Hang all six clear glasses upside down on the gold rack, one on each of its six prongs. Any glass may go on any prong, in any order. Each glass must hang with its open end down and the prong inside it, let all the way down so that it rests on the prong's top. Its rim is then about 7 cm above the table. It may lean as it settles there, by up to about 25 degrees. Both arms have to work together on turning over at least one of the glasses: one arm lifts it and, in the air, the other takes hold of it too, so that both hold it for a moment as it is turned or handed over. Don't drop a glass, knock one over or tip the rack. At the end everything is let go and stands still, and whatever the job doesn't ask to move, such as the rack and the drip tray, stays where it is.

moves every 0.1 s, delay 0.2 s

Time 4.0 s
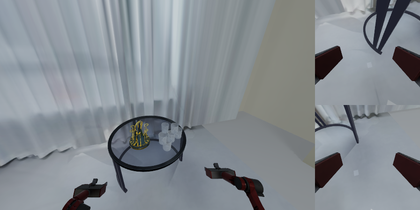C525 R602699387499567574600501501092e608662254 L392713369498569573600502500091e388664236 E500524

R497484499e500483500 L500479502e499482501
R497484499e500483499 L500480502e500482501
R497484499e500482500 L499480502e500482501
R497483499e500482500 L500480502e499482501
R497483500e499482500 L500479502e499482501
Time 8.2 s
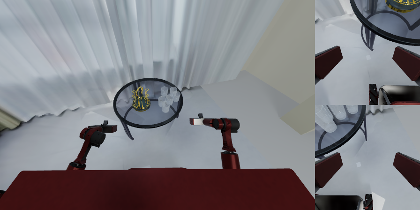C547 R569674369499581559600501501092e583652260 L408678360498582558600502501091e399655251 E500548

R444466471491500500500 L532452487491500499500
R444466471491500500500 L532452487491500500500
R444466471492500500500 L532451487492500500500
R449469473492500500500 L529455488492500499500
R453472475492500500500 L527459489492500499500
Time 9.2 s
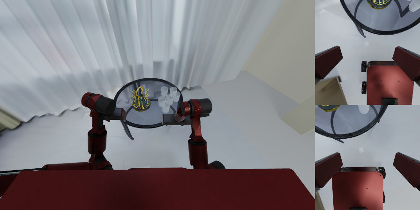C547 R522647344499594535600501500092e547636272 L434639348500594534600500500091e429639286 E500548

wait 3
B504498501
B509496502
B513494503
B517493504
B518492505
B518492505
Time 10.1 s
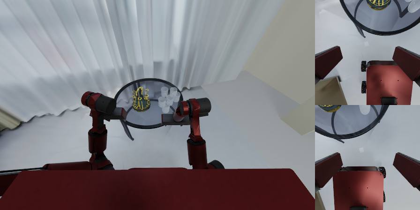C547 R528647343500594535600501500092e551636270 L440639347500594534600500500091e435638286 E500548

B518492505
B517491505
B517491505
B517491505
B518492505
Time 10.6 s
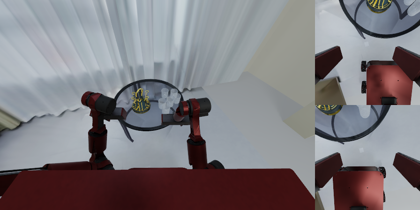C548 R523647344499594535600501500092e547636271 L435639348499594534600500500091e430638286 E500548

B518492505
B518492505
B518492505
B517492505
B517491505
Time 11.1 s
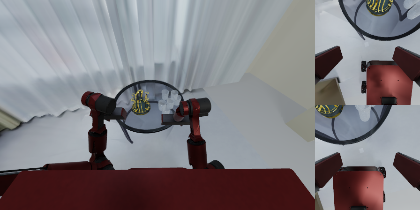C547 R525647345499594535600501502092e550636273 L437639347499594534600500502091e433638286 E500548

B517491505
B518491505
B518492505
B518492505
B518492505
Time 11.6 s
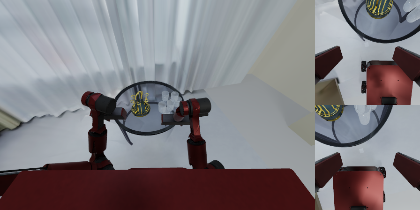C548 R521651346500594535600501500092e544640273 L433643350500594534600500500091e428642288 E500548

B517492505
B517491505
B517491505
B518491505
B518492505
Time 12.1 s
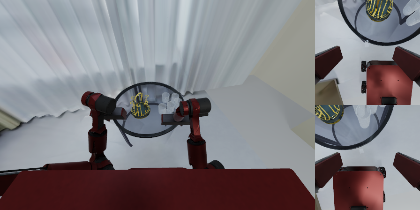C548 R525647345499594535600501501092e549636273 L437640349499594534600500501091e432639287 E500548

B518492505
B518492505
B517492505
B517491505
B517491505
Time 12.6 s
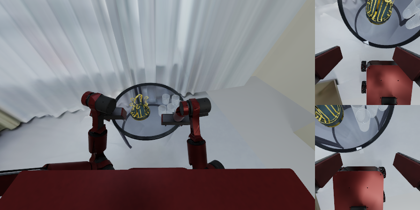C549 R527652339499594535600501501092e551641266 L439644342499594534600500501091e434643280 E500548

B518491505
B518491505
B518492505
B518492506
B517492505
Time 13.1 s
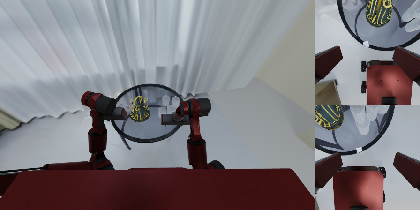C547 R526642346499594535600501500092e549631273 L438635350500594534600500500091e432634288 E500548

B517492505
B517491505
B518491505
B518491505
B518492505
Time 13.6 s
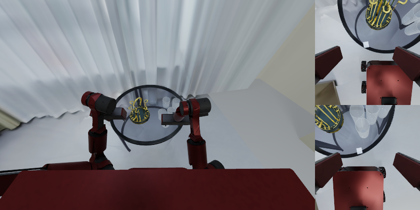C548 R524648343500594535600501500092e547637270 L436641347500594534600500500091e430640285 E500548

B518492505
B517492505
B517491505
B517491505
B518491505
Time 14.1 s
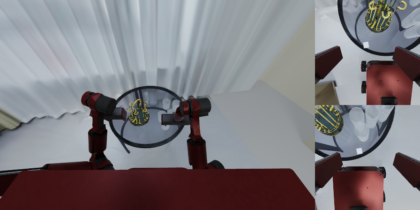C548 R524649344499594535600501501092e548638272 L436641348499594534600500501091e431640286 E500548

B518492505
B518492506
B518492505
B517492505
B517491505
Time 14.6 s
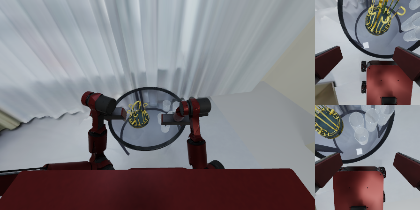C547 R525647345499594535600501501092e549636272 L437639348499594534600500501091e433638286 E500548

B517491505
B517491505
B518491505
B518492505
B518492505
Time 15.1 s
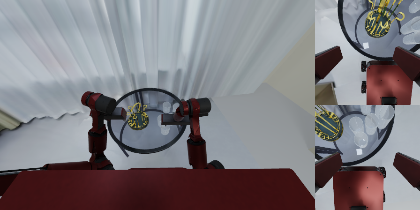C548 R525648342500594535600501499092e548637269 L437640346500594534600500500091e431639285 E500548

B518492505
B517492505
B517491505
B517491505
B517491505
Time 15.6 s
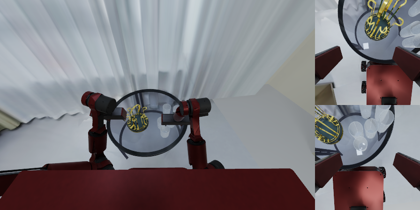C547 R524648345500594535600501500092e547637272 L436640349500594534600500500091e431639287 E500548

B518492505
B518492505
B518492505
B518491506
B517491505
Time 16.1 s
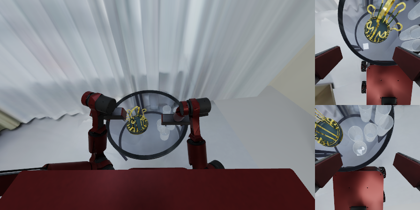C548 R524649344499594535600501500092e548638271 L436641348500594534600500500091e431640286 E500548

B517491505
B517492505
B517492505
B518492505
B518491505
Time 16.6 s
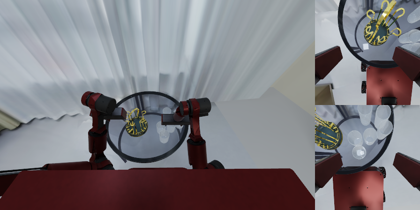C548 R519652341499594535600501500092e543641268 L431644345499594534600500500091e426643283 E500548

B518491505
B518491505
B517491505
B517492505
B517492505
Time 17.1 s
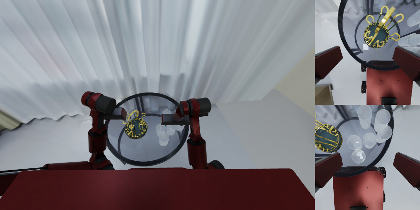C548 R527648340499594535600501500092e550636267 L439640343499594534600500500091e434639282 E500548

B517492505
B517492505
B517491506
B517491505
B518491505
